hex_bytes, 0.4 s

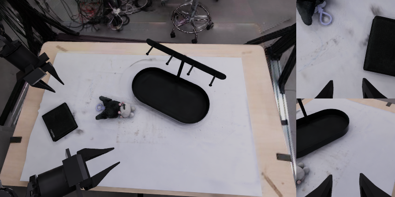R -101 393 -14, 78 49 39, 44 1 -90, 33. L -319 454 206, 35 88 -33, -70 1 -71, 34. Camera 555, -3 94 33, 100 3 0

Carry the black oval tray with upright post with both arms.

8FE83AC5D82D5C67D49F9A5237E76A8B39FA73C9D1
